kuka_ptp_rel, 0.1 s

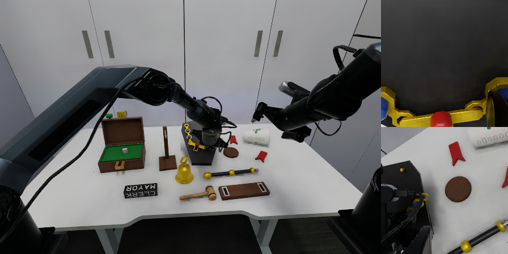R joints 25 79 -15 44 -25 5, 287 -237 244, 75 5 -66, -29 -87 -40, 100. L joints -51 151 -106 56 32 -64, 430 -78 83, 59 -8 -80, -43 -88 -23, 13. Camera -175 34 505, 87 -5 -48, -6 -100 0

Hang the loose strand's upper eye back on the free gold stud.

L: PTP_REL {A1 0.35, A2 -0.32, A3 0.29, A4 0.24, A5 -1.21, A6 -4.13}
L: GRIP(0.0)
